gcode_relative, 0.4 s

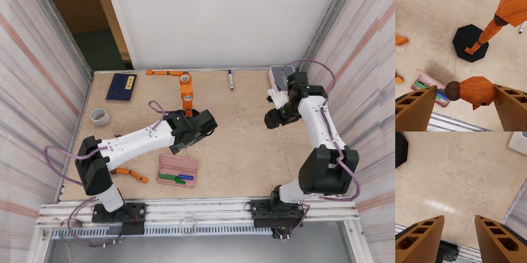R 300 -313 181, 24 9 -97, 34 -94 0, 50. L 239 38 178, 47 4 -88, 46 -86 21, 87. Camera -171 4 939, 50 -1 -87, -2 -100 0

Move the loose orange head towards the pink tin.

T1 G91 G1 X0.0 Y0.0 Z0.0 A0.0 B0.0 C0.0 S49.4
T2 G91 G1 X12.0 Y42.5 Z2.8 A-6.7 B6.9 C3.0 S82.3
